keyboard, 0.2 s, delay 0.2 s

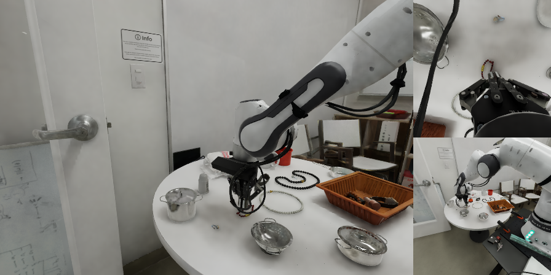R 124 385 613, -1 100 0, -72 0 69, 5. Camera 403, 0 25 97, 100 -1 0

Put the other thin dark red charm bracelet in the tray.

> d9 r18 s1 x5
